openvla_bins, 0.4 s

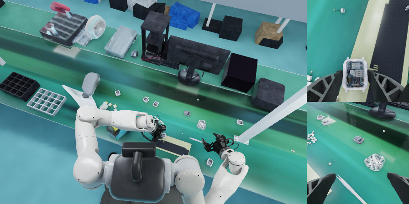R 348 227 1125, -30 -37 88, 92 -33 18, 82. L 56 227 1229, 45 46 77, -5 87 -49, 35. Camera 1219, 2 -49 -87

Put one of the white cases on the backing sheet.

128 128 128 128 128 128 255 132 134 125 128 131 133 0
